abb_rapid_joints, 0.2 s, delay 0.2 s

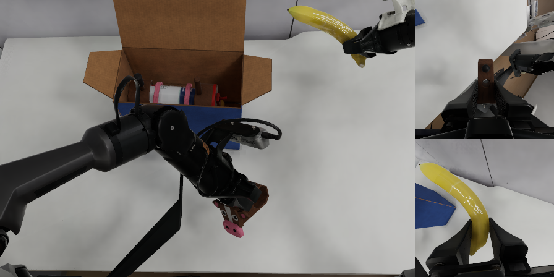R joints -13 116 -91 43 58 -58, 482 -276 179, 36 52 -78, 49 -81 -31, 31. L joints -48 99 -66 -38 54 4, 163 -37 183, -25 -51 -83, -44 -70 56, 30. Camera -11 -21 851, 40 5 -92, 1 -100 -5
T_ROB_R: MoveAbsJ [-12.8,116.1,-91.4,42.7,58.2,-57.5], vmax, fine, tool0;
T_ROB_R: g_MoveTo 30.6;
T_ROB_L: MoveAbsJ [-47.5,98.5,-66.3,-37.5,53.7,4.3], vmax, fine, tool0;
T_ROB_L: g_MoveTo 29.8;

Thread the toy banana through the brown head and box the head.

T_ROB_R: MoveAbsJ [-9.6,105.6,-81.3,48.1,57.9,-44.4], vmax, fine, tool0;
T_ROB_R: g_MoveTo 0.0;
T_ROB_L: MoveAbsJ [-41.7,97.0,-68.7,-47.7,58.0,-7.2], vmax, fine, tool0;
T_ROB_L: g_MoveTo 0.0;
